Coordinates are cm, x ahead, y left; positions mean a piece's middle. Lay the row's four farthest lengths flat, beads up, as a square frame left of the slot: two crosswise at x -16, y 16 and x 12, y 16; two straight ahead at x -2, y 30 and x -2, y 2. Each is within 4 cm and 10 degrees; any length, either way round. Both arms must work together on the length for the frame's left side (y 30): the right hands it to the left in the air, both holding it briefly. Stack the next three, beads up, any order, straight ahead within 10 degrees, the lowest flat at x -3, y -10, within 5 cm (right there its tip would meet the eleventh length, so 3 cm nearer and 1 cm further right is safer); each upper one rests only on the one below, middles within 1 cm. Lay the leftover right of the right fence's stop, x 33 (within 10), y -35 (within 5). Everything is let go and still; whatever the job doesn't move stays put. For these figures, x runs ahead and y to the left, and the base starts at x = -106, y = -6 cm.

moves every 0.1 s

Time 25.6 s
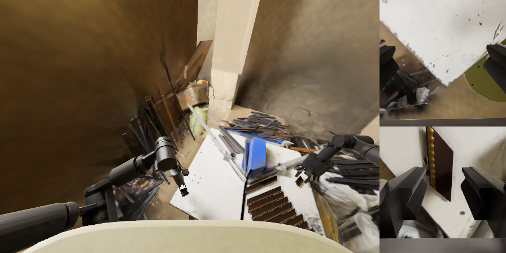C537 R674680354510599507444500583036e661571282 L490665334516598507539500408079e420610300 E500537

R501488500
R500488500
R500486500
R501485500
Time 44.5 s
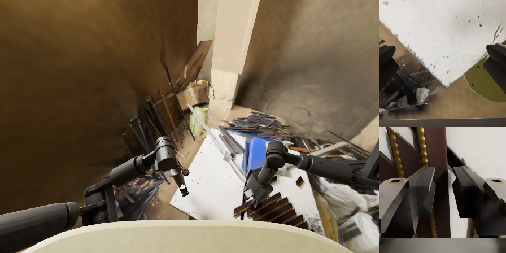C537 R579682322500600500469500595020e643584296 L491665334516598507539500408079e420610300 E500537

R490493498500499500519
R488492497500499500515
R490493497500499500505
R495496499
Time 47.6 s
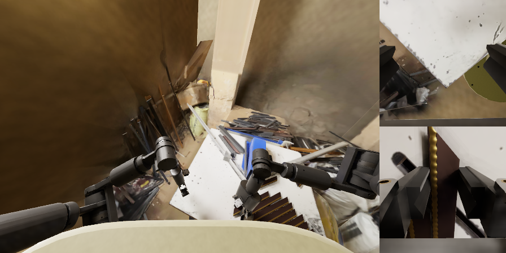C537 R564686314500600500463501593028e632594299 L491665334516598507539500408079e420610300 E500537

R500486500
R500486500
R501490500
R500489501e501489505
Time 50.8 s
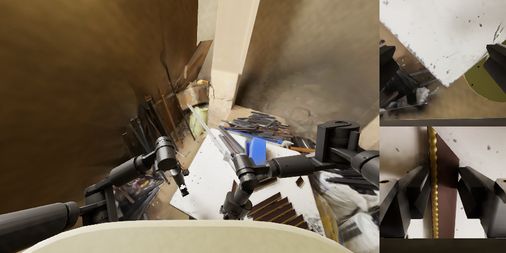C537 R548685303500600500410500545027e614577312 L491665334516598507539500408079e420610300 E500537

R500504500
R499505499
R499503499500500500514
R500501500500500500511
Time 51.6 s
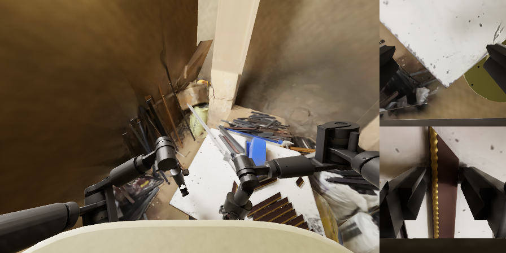C537 R549685303500600499410500544036e615577312 L491665334516598507539500408079e420610300 E500537

R501486500
R500486500
R500486500
R500486500
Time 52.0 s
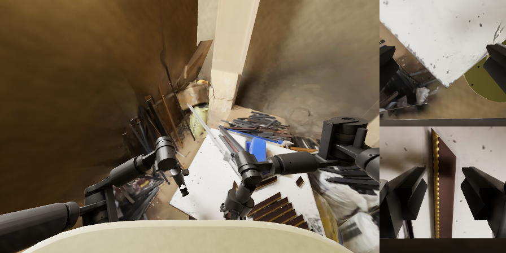C537 R549679303500600499410500544036e615573313 L491665334516598507539500408079e420610300 E500537

R500489500
R500495500
hold
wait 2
R508501505500502499500e505497499
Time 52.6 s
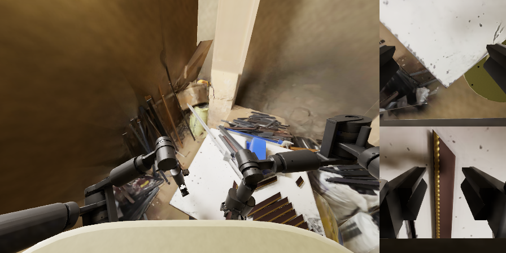C537 R549677303500600499411500545036e618571312 L491665334516598507539500408079e420610300 E500537

R530505517498507497500e521491495
R558509531497515496500e541484488
R581509540498522497500e556478479
R598506544499526498500e565474469
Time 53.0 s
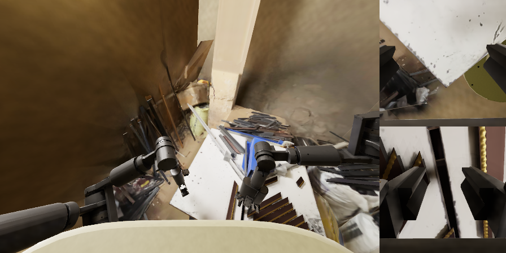C537 R576680316503600495424506565036e634564306 L491665334516598507539500408079e420610300 E500537

R606502542500529500500e564475461
R605498535502530501500e558477455
R596496526504527502500e548481455
R578495517504521502500e535486462
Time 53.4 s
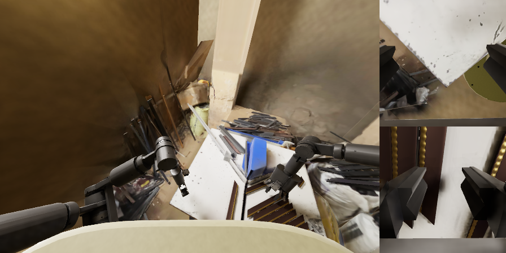C537 R617680330500600498455502589036e656555289 L491665334516598507539500408079e421610300 E500537

R548496508503513501500e520493476
R518498503502505500500e507498490
R503500501
hold
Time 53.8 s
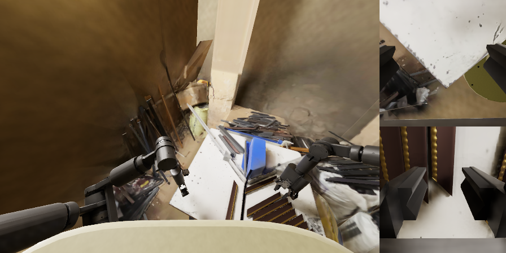C537 R626679331500600500462500593036e661554284 L491665334516598507539500408079e420610300 E500537

hold
hold
hold
R505503503500500500482
R509505506500501500482
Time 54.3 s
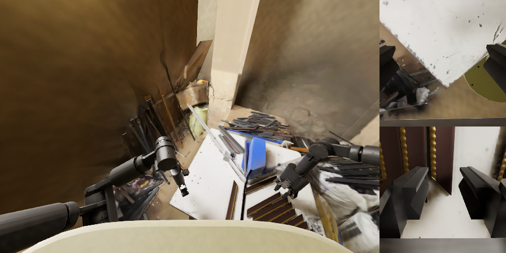C537 R627680332500600500462500593023e660554284 L491665334516598507539500408079e420610300 E500537

R510506507499501500487
R509506506
R509506506
R510506506
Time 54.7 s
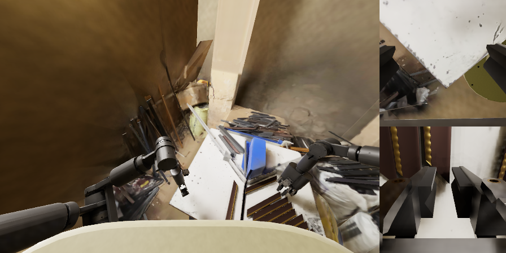C537 R632682335500600499462501593016e660556285 L491665334516598507539500408079e420610300 E500537

R510506507
R509506506
R504506503
R501506501
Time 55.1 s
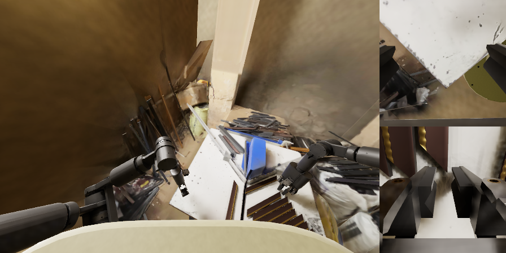C537 R635685337500600499463501593016e659558285 L491665334516598507539500408079e420610300 E500537

R500506500
R500507500
R495504504500498500500
R491501508500496500500
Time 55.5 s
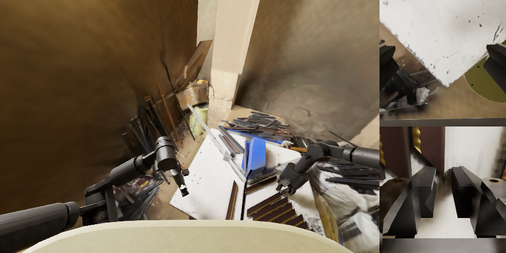C537 R633687338500600500461500592016e658560287 L491665334516598507539500408079e420610300 E500537

R489500510500494500500
R489500509500494500500
R491500507500496500500
R495500499500498500513
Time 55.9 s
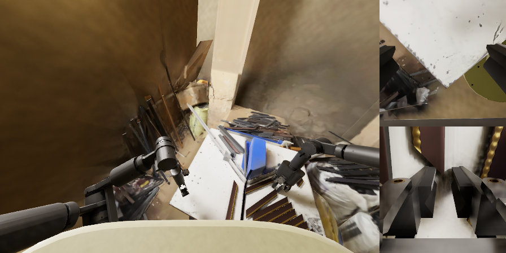C537 R629686341500600500454500589017e656560290 L491665334516598507539500408079e420610300 E500537

R498500492500499500513
R498500489500500501520
R498500490500500500514
R494500492500500500509
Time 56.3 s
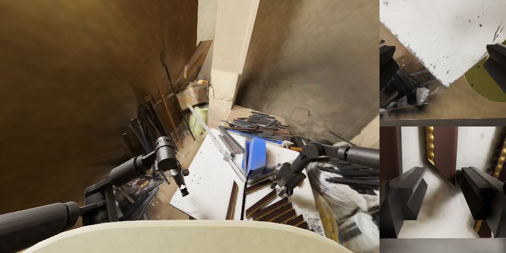C537 R628686337499600500454500589036e657559288 L491665334516598507539500408079e420610300 E500537

R489501493
R487501493
R487501493
R488501494
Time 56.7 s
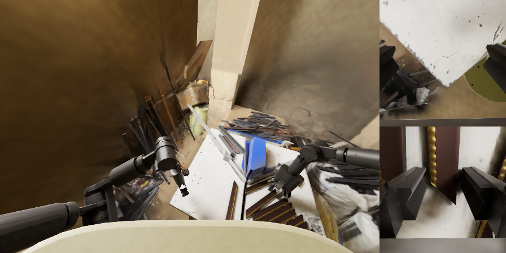C537 R623687334499600500455500589037e657559289 L491665334516598507539500408079e420610300 E500537

R490501495
R490501495
R493500497
R497500499500500500482
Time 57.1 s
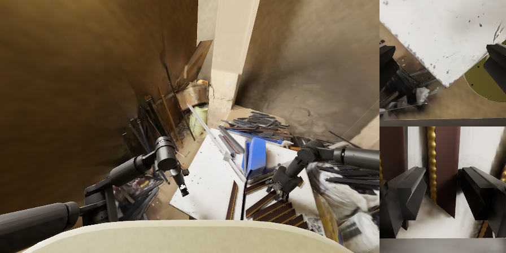C537 R619687333499600500454500589035e656559290 L491665334516598507539500408079e420610300 E500537

R500500500500500500482
R500500500500500500487
R500500500500500500492
R500500500500500500492
R500500499500500500492
R500494500
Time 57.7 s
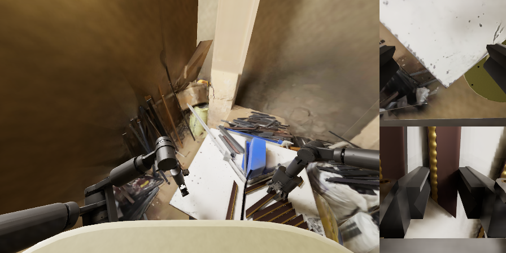C537 R619687333499600500454500589028e656558290 L491665334516598507539500408079e420610300 E500537

R500488500
R500486500
R500486499
R500486499
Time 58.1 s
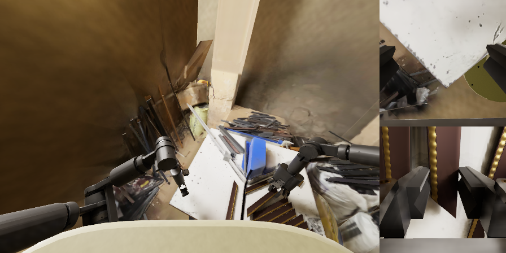C537 R619681333499600500454500589028e657555288 L491665334516598507539500408079e420610300 E500537

R500486500
R500489500
R500495500
hold
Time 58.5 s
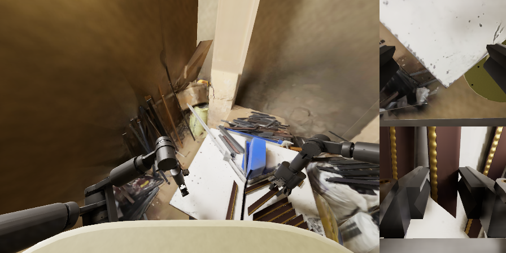C537 R619677333499600500454500589028e657553288 L491665334516598507539500408079e420610300 E500537

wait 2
R498500501e498500503
R491500503500503500490e494500507
R481500506500506500490e488500513
R472500508500507500490e482501518
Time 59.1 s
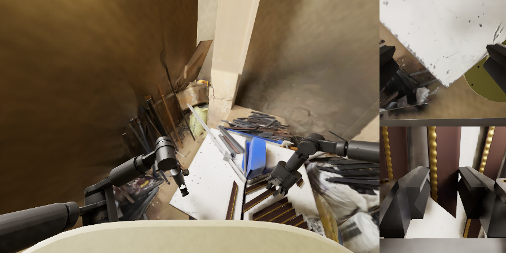C537 R613678334499600500460500592028e654553291 L491665334516598507539500408079e420610300 E500537

R466500508500509500490e478501521
R460499509500510500490e473500524
R455499508500511500490e469500525
R452500505500512500490e467500525
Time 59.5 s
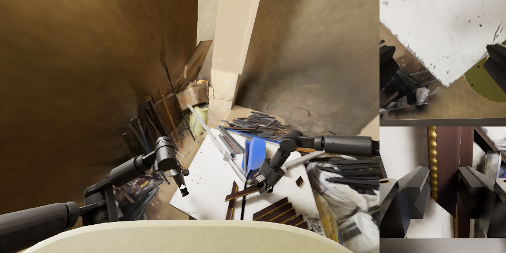C537 R596677337499600500477500597028e643553301 L491665334516598507539500408079e420610300 E500537

R452500503500512500490e465500523
R453499501500511500490e465500520
R455499499500510500490e467500517
R460499498500509500490e469501514
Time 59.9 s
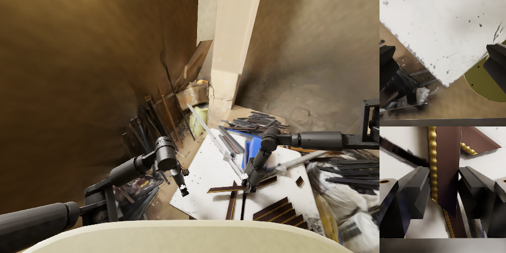C537 R577677338499600500495500600028e630553309 L491665334516598507539500408079e420610300 E500537

R467500497500507500490e474500511
R475500497500505500490e480500508
R485500498e488501504
R495500499e496501502
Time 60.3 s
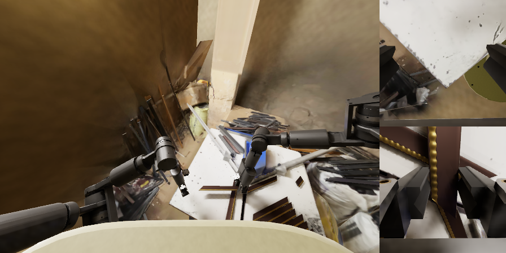C537 R568677337499600500501500600028e622553312 L491665334516598507539500408079e420610300 E500537

hold
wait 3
R496500504500499499490e494501502
R484500513501495499490e481504506
R469499522501489499490e466507510
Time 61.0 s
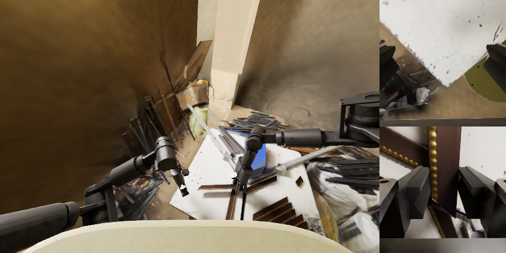C537 R564677341501600501495499600028e616554313 L491665334516598507539500408079e420610300 E500537

R455498526501485499490e453510511
R444497523500483499490e445512509
R440496516499483500490e443513505
R442495508499485501490e449511500
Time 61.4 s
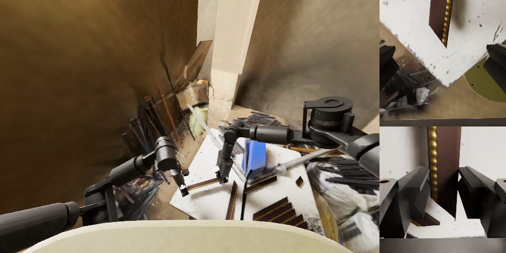C537 R542675351501600501471499596028e596558316 L491665334516598507539500408079e420610300 E500537

R453496502499488501490e460509498
R469498499499493501490e474506498
R488499498e491502499
hold
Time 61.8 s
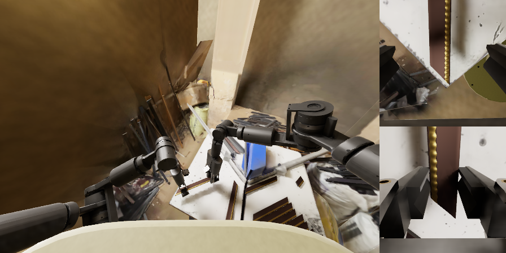C537 R531674350500600500462500593028e585561316 L491665334516598507539500408079e420610300 E500537

hold
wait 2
R500496500 L500500500500500500477
R500492499 L501500500500500500477
R501491500 L500500500500500500484
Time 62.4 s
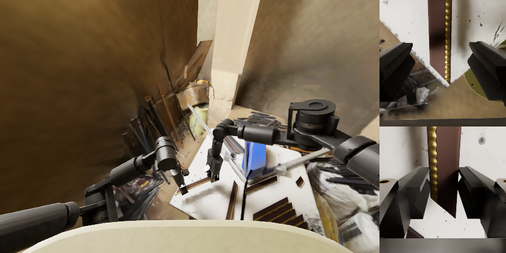C537 R531672350500600500462500593028e586560316 L490665334516598507539500408053e420610300 E500537

R500492500500499500490
R500492500 L500500500500500500505
R500493501
R500494501
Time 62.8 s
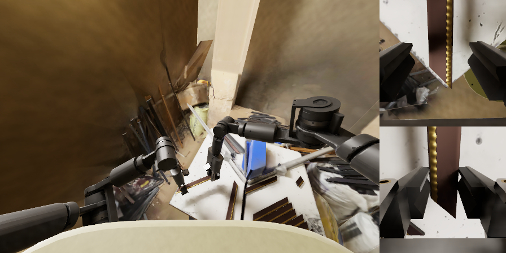C537 R531669351500600500462500592028e586558316 L490665334516598507539500408055e420610300 E500537

R500495500
R501495500e504502500
R501495500e504503500
R501496500
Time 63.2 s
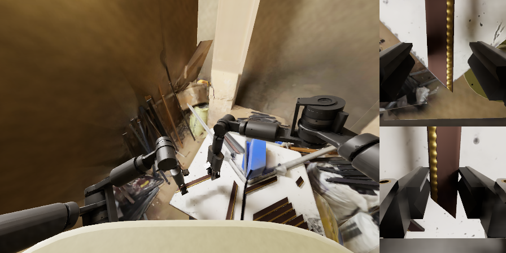C537 R531667351500600500462500592028e587558316 L490665334516598507539500408055e420610300 E500537

R500497500
hold
R500498500 L500500500500500500490
R500497500 L501500500500500500490
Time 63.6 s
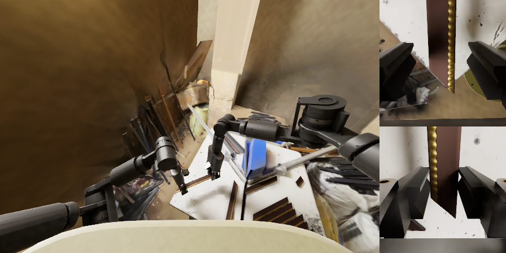C537 R531666350500600500462500592028e588557316 L490665334516598507539500408048e420610300 E500537

R500497500 L500500500500500500492
R500497500
R500497500
R500497500
